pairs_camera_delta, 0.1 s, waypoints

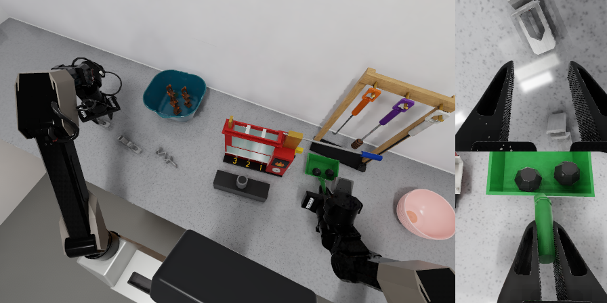R 285 113 641, 24 -46 86, 96 26 -12, 13. L -457 -118 790, -30 33 89, 80 -43 43, 42. Camera 727, 0 -42 -91

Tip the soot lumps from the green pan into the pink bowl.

R: position x=+37 y=+10 z=-23 rotation rx=+1.1 ry=-0.6 rz=-0.7 grip=-13 | L: position x=+3 y=+0 z=-2 rotation rx=-4.5 ry=+3.5 rz=+12.8 grip=+1
